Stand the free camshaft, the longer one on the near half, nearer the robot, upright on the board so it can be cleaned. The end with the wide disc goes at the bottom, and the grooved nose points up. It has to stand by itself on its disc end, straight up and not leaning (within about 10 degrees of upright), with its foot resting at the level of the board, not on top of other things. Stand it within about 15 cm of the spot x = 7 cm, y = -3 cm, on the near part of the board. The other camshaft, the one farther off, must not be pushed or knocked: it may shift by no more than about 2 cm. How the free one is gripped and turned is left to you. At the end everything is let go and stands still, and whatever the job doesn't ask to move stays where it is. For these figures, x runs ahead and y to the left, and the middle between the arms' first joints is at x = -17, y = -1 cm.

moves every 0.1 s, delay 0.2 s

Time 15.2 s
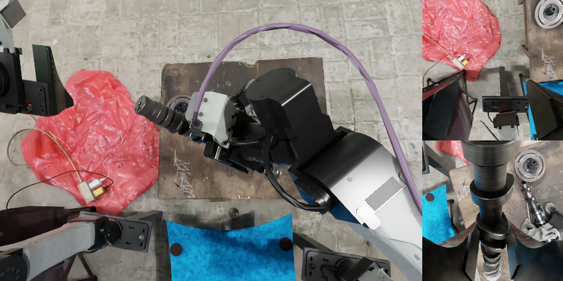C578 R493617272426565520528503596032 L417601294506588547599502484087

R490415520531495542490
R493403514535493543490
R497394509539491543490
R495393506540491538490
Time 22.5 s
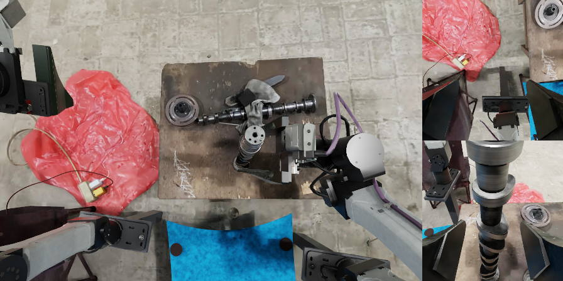C578 R504629270400496504505497600072 L417601294506588547599502484087

R501508503497503499500
R501509503496503499500
R512508502496505498500
R524508502495508497500
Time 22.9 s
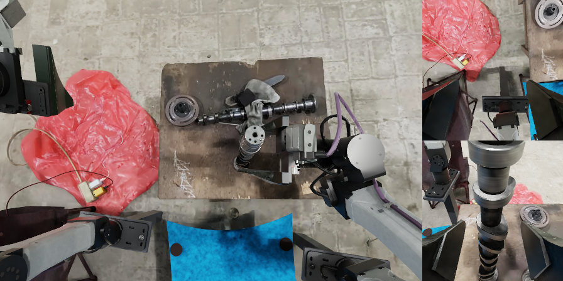C578 R504628270400496504505496600072 L417601294506588547599502484087

R534503501495510497500
R535496497496510497500
R530494494496507497500
R524500493494505497500
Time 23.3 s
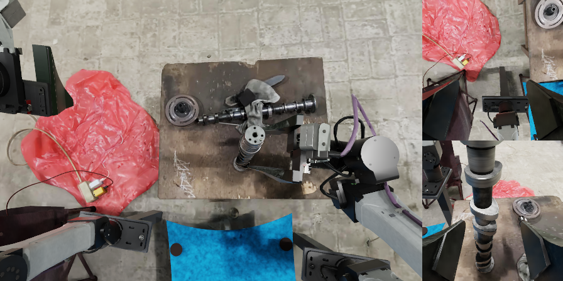C578 R510629272401496511512496599072 L417601294506588547599502484087

R526500493491506497500
R528496493490507497500
R521498492491505497500
R510503492491502498500
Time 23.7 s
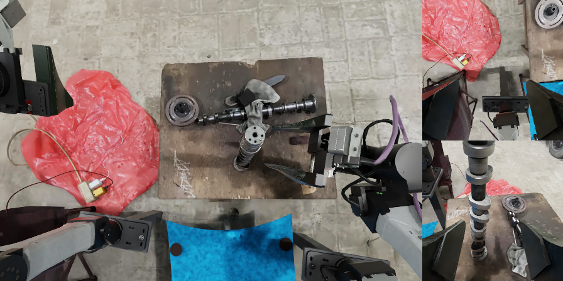C578 R521623273402497521521492597072 L417601294506588547599502484087

R502510494490500498500
R501511497491500499500
R501508497492500499500
R501506497494500499500
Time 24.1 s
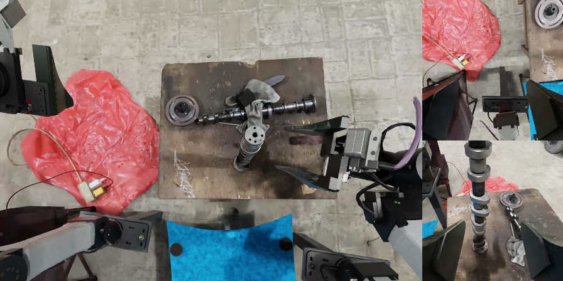C578 R524621271403498523524493597072 L417601294506588547599502484087

R501506498494500499500
R501506498494501499500
R501505498494501500500
R501505498494501500500
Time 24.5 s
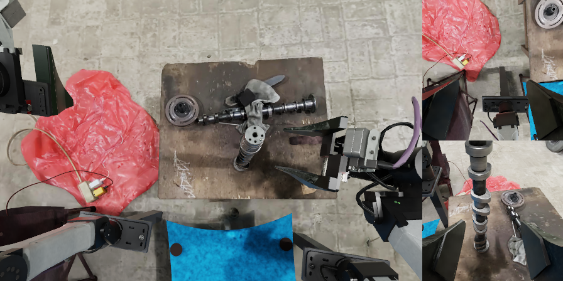C578 R524621271403499523523494597072 L417601294506588547599502484087

R501505498494501500500
R501505498494501500500
R501505498494501500500
R501505498494501500500
R501505498495501500500
R501505498494501500500
R501505499495501499500
R501505499495501499500
R501505499495501500500
R501503499496501500500
R501503499496501500500
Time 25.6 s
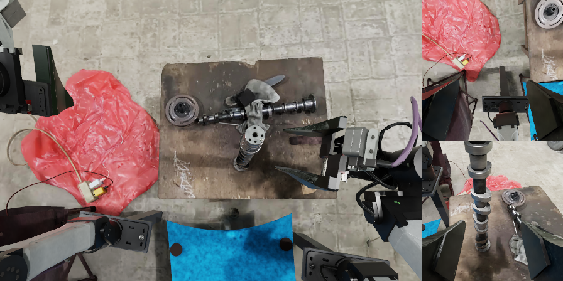C578 R524622271403499523523496597073 L417601294506588547599502484087

R501503499496501500500
R501503499496501500500
R501503499496501500500
R501503499496501500500
R501503499496501500500
R501503499497501500500
R501503499497501500500
R501502499
R501502499
R501502499
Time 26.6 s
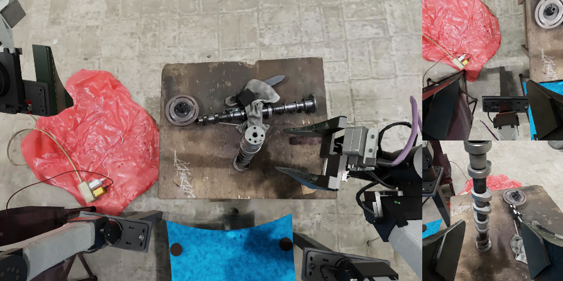C578 R524622271403500523523497597073 L417601294506588547599502484087

R501502499
R501502499
hold
hold
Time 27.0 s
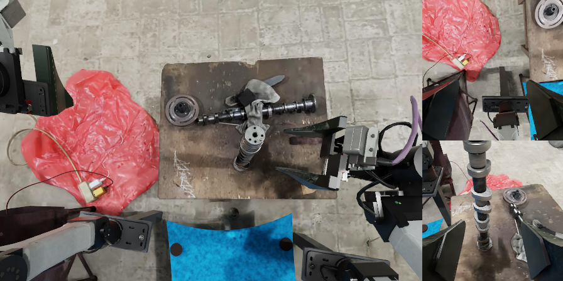C578 R525622271403500523523498597073 L417601294506588547599502484087

done
